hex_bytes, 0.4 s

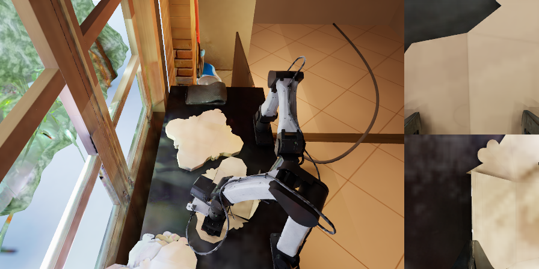R 213 858 499, -39 88 -26, -89 -30 34, 1. L 40 921 427, -10 99 5, 35 -1 93, 76. Camera 936, 0 72 69, 100 0 0

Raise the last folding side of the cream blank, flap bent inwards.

82C919790B7B80696AFFF8037FD8068008087FD39D
